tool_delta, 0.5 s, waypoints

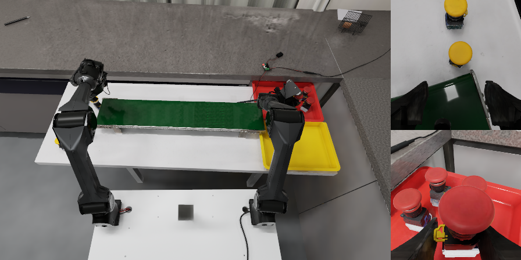R 460 814 628, 82 44 36, 40 1 -92, 39. L -436 755 618, -37 91 21, 34 -8 94, 55. Camera 896, 0 87 50, 100 0 0

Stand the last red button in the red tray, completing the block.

R472494533502497494473 L522504528505523514501
